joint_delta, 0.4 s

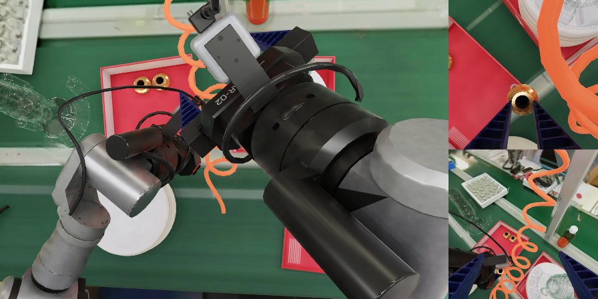R joints -114 -61 78 -117 -70 48 -32, 454 60 444, 60 56 -57, 69 -73 0, 103. L joints -27 33 -19 -108 39 88 91, 406 157 107, 31 -24 -92, -61 -79 0, 31. Camera 306 7 852, 12 10 -99, 2 -99 -10

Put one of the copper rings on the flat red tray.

L465428360453493521570490
